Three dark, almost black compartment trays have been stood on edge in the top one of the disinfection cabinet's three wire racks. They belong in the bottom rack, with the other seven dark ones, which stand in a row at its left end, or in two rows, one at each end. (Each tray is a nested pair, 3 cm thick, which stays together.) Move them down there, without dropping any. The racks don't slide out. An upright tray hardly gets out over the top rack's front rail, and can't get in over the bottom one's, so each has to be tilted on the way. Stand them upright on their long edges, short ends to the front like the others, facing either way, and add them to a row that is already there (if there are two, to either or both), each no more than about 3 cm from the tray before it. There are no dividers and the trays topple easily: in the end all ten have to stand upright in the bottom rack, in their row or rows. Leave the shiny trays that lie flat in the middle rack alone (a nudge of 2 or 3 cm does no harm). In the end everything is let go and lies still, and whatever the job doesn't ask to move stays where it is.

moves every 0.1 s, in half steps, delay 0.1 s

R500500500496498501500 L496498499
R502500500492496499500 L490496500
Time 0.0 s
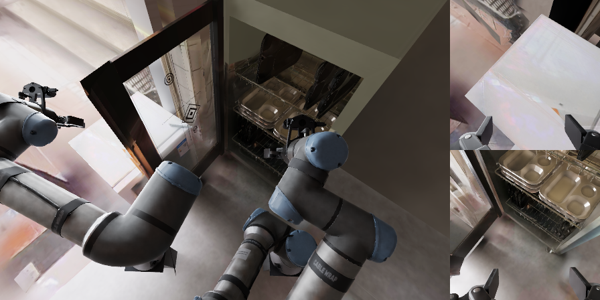C558 R546658347500588548600502495087 L355661381502589546600498501087

R504502499479490498500 L475490496500496500500
R506502501469484496500 L458482495500494500500
R510502500450474491495 L435474492500490500500
R513502504434464484495 L417468489500486500500
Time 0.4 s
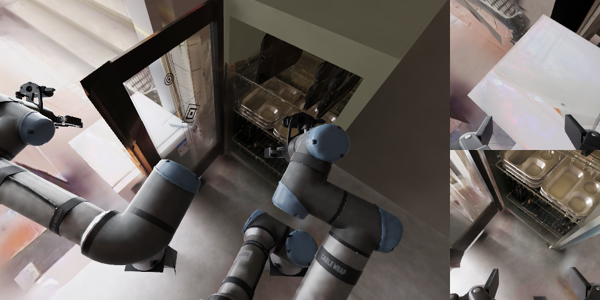C558 R547658347499592540600501500087 L352659380501589546600498502087

R514500508417454470492 L399462484500484500500
R514500512407444460490 L388458478500482500500
R514496520404434444492 L379456473500480500500
R511494528404428432494 L375456470500480500500
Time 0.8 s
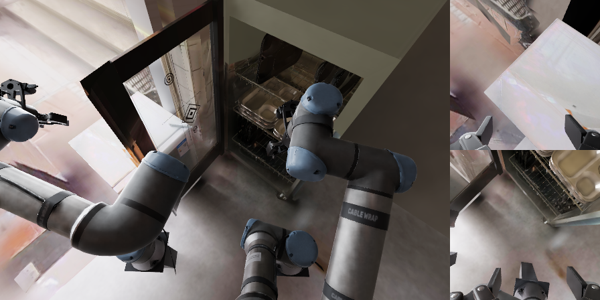C558 R548658347506600507598493521080 L340655378498589546600498509087

R507490539412420421492 L376460466500480500500
R502486546419416411494 L379462463500482500500
R496482558428412407492 L394468465500484500500
R490478565438408404493 L406472466500486500500
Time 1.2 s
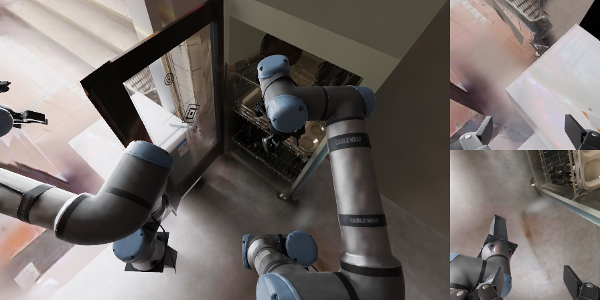C558 R550658351541589478580478556074 L325650374494589546599498517087

R481474575447406402492 L428478475500490500500
R474472582456404402493 L448484481500492500500
R468470591464404405492 L467490488
R461468599469404410493 L480494493
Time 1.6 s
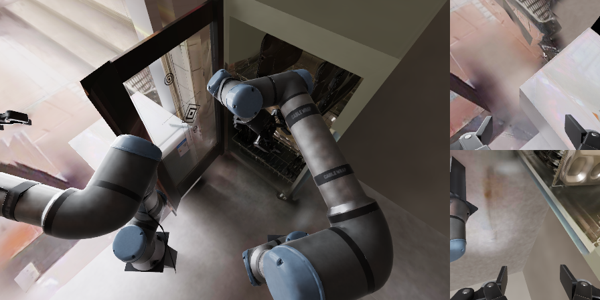C558 R548655359579559485540469586066 L317648371493589546598498521087

R452468604476404415492 L489496496
R447468609479406418493 L493496497
R438468617482408424492 L496498499
R433468620485410430493
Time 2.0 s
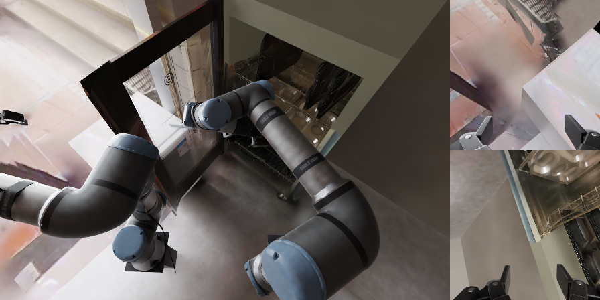C558 R544650371595527516492472596059 L315647371492589546598498521087

R426468628486412435492
R421466633487414441493
R413466638489418449492
R410466641490422455494
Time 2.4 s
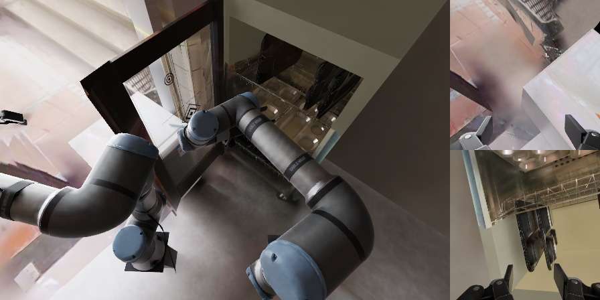C558 R536646387587504549452485587052 L315647371492589546598498522087

R411466636492428465493
R412468632493436471494
R425472613496446478495
R435476599497456484500
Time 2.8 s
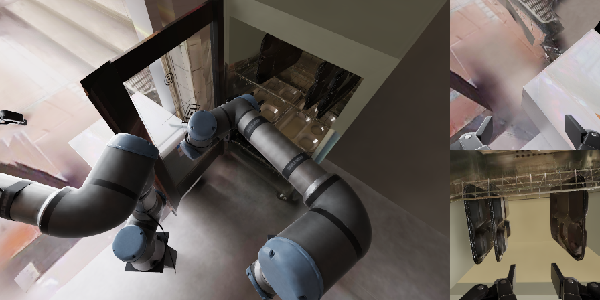C558 R525641403569494572428497569046 L315647371492589546598498522087

R451482574500468490500
R463486556501476494500
R476492535501486496500
R486496521500492498500
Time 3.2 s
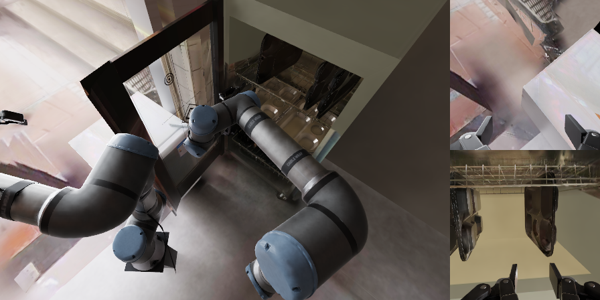C558 R519639411559491580419500559044 L315647371492589546598498522087

R492498512
R497498507
R499500504
hold
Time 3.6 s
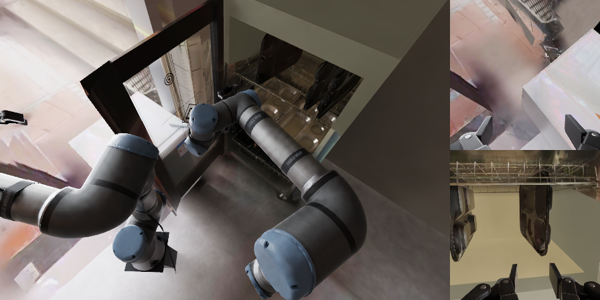C558 R519639413558491581418500558044 L315647371492589546598498522087

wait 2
R502500512
R502498520
R505494550500504500500
R508490576500508500500
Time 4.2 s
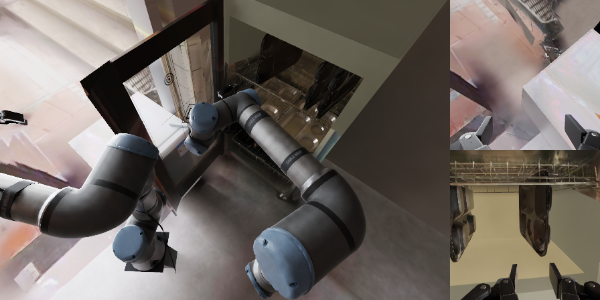C558 R519639414558491581418500558044 L315647371492589546598498522087

R513486605500512500500
R516484629500514500500
R518482643500514500500
R520480653500516500500
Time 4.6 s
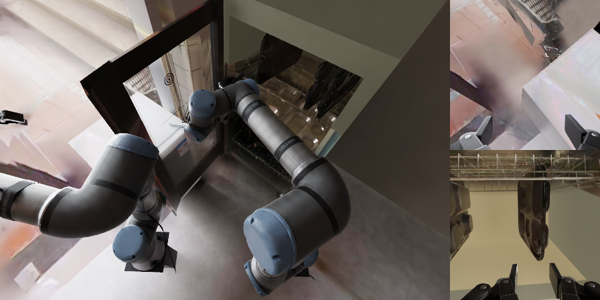C558 R520637427562491578421500562044 L315647371492589546598498522087

R519482649500514500500
R518482641500514500500
R515488613500512500500
R512490587500510500500
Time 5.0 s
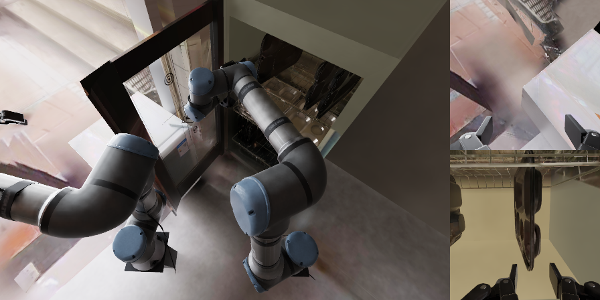C558 R522635445566491575425500566044 L315647371492589546598498522087

R508494555500506500500
R506498533
R503500518
R501500508
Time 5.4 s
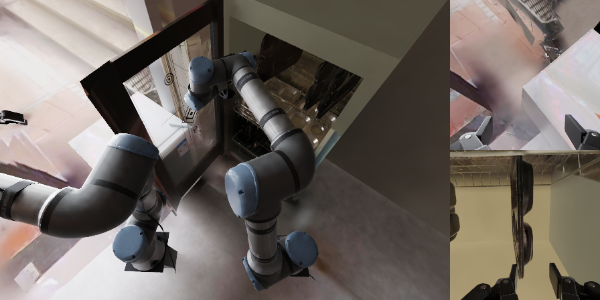C558 R523634451568491573427500568044 L315647371492589546598498522087

R501500504
hold
hold
hold
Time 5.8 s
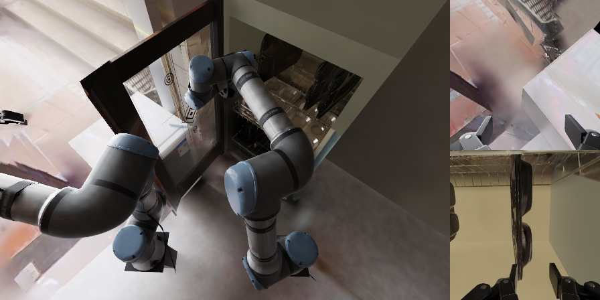C558 R523634452568491573427500568044 L315647371492589546598498522087

hold
R505500503
R509500506500502500500
R521500516500504500500
R533500524500506500500
R543500535500508500500
R550500540500510500500
R555500543500510500500
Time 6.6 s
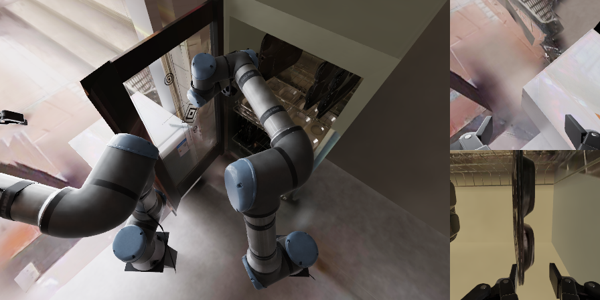C558 R527634455570491571429500570044 L315647371492589546598498522087

R557500546500512500500
R559500546500510500500
R559500546500510500500
R559502544500510500500
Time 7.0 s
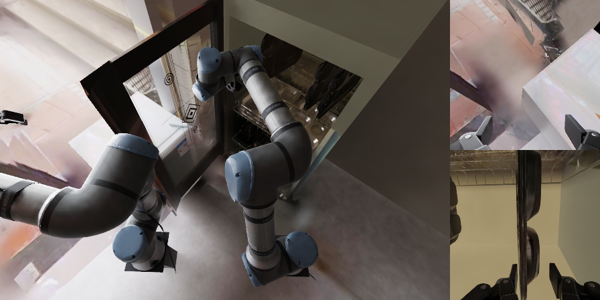C558 R535634461573491567432500574044 L315647371492589546598498522087

R557502542500510500500
R547502536500508500500
R536500530500506500500
R524500520500504500460
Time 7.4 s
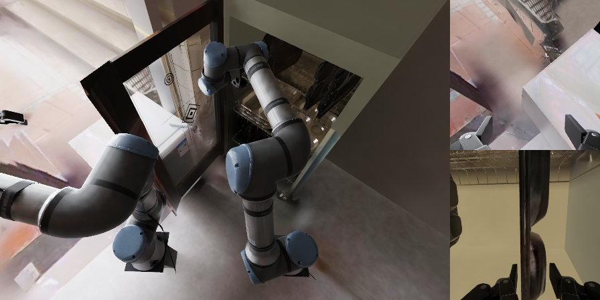C558 R541634466576491565435501576044 L315647371492589546598498522087

R514500512500502500460
R507500507502502500460
R505500503
R502500502502500500468
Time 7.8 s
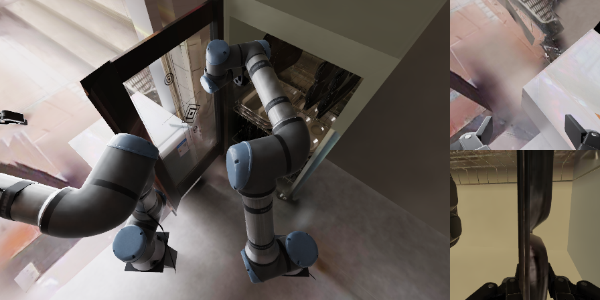C558 R542634467576491564436500577031 L315647371492589546598498522087

R500500500500500500468
R500500500500500500468
R500500498
hold
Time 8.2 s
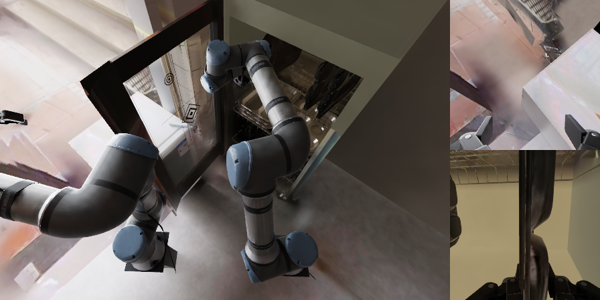C558 R542634467576491564436500576031 L315647371492589546598498522087

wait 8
R502498498
R504494497499500496490
R507484495500500490490
R511474494501500482490
R513464492502498475490
R514454489500498469490
R516456487495494464490
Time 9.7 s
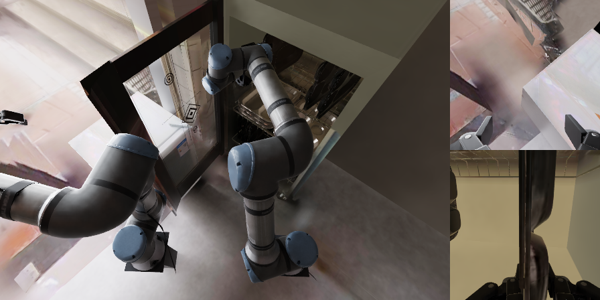C558 R544632467575485565435506576031 L315647371492589546598498522087

R516460487488494459490
R516468487480490455490
R514474485473490452490
R512480486469488451490
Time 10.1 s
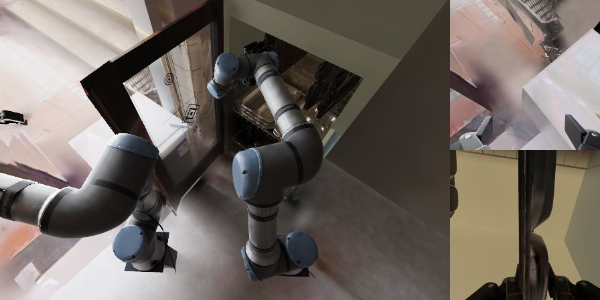C558 R545628466569477568435522573031 L315647371492589546598498522087

R511486484464488450490
R511490484464486450490
R511492484464486450490
R509496482467486451490
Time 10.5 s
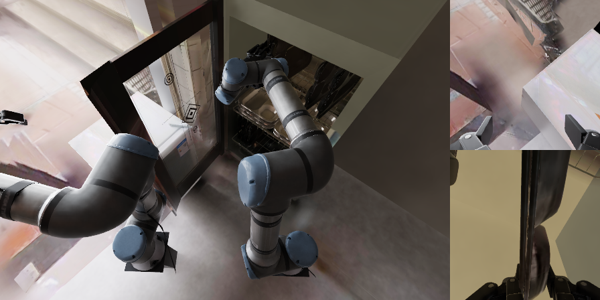C558 R547627464560474575439546565031 L315647371492589546598498522087

R509498482469486453490
R507498484475490462490
R506498487480492471490
R502498491488494480490
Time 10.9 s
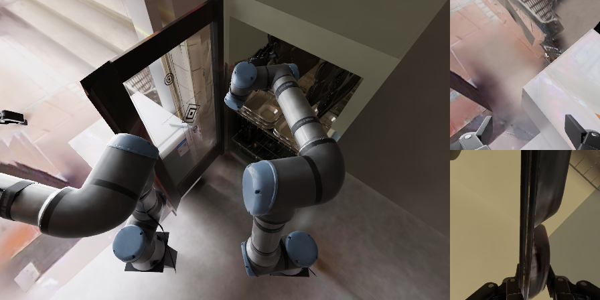C558 R548627463552474582446564555031 L315647371492589546598498522087

R501496494494496489490
R501496496497498494490
R501494496
R501494496
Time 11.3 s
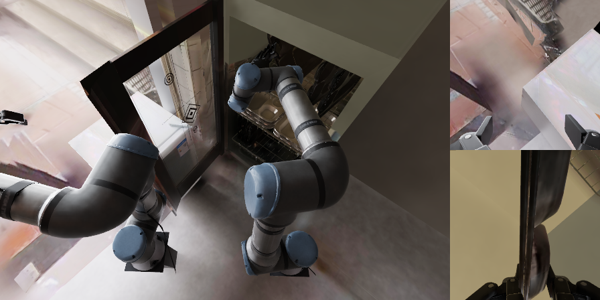C558 R548627463549474583448568552031 L315647371492589546598498522087

R501494496
R499494496
R499494496
R499494496
R500496498
R500496498
hold
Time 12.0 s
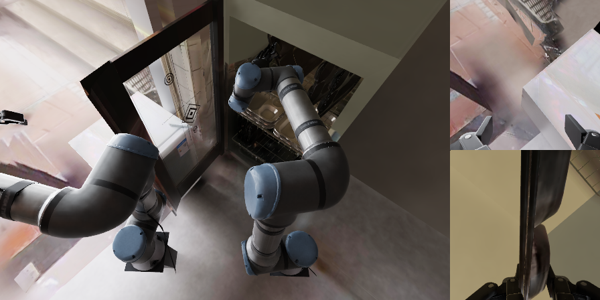C558 R548627462549474583448568552031 L315647371492589546598498522087

hold
R497496496
R497494494
R492490487502498498490
R486484480502496498490
R469484451504492497490
R450482426504490497490
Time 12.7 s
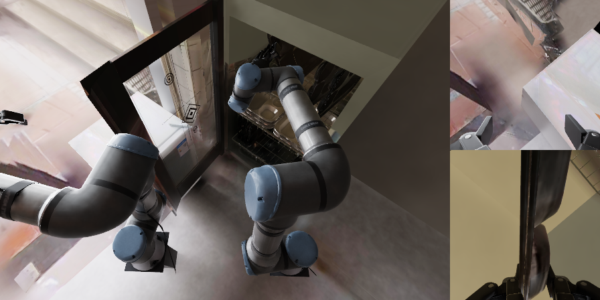C558 R547625460548473583448568552031 L315647371492589546598498522087

R424486386504488497490
R402490355502488500490
R385494330502486500490
R377498315500486500490
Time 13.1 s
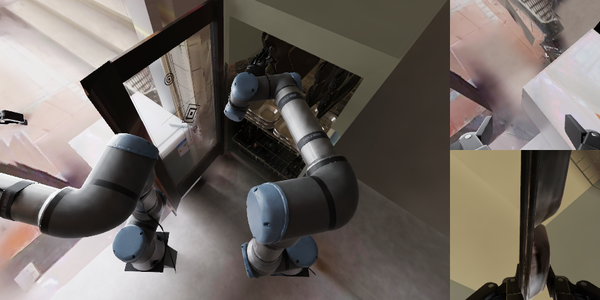C558 R538624446544472585446568550031 L315647371492589546598498522087

R371500306500486500490
R370500304500486500490
R370502302500488500490
R370502302500488500490
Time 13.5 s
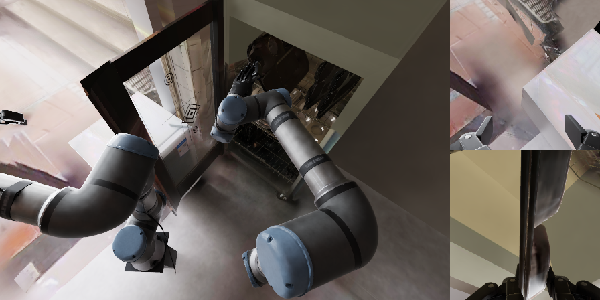C558 R522623423539472588443568547031 L315647371492589546598498522087

R370502302500488500490
R370502304500488500490
R376516313500488500490
R382528320500488500490
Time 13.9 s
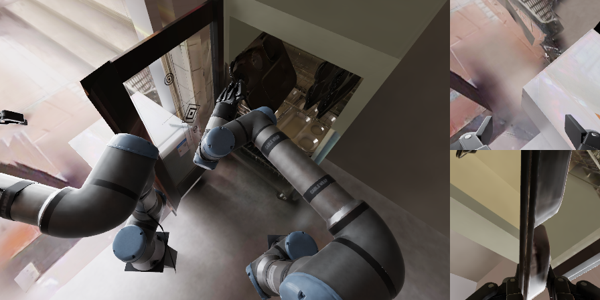C558 R506623400534472590441568544031 L315647371492589546598498522087

R401572349500488500490
R420612376500490500490
R443660413498492500490
R461694442
